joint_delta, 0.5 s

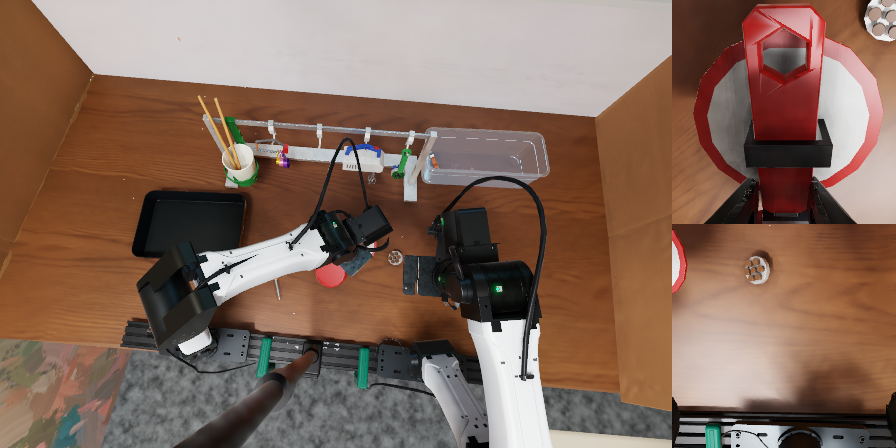R joints 13 57 68 -86 2 9, 165 -225 237, 25 1 -97, 3 -100 0, 94. L joints -57 105 76 -48 -5 -13, 232 -66 105, 23 -16 -96, -68 -74 -4, 22. Camera 17 -44 871, 34 2 -94, 10 -100 1

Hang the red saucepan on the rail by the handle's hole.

L495433598530175236478
